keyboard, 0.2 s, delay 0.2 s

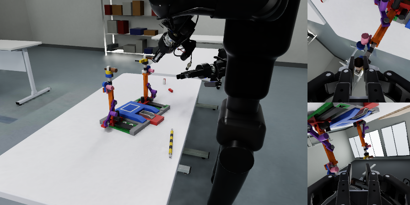R 130 313 1029, -87 7 -48, 44 -29 -85, 30. L 9 223 1015, -37 62 70, -49 51 -71, 17. Camera 470, 0 40 92, 100 0 0

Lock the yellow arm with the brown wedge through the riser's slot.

L> d1 f1 s1 x17
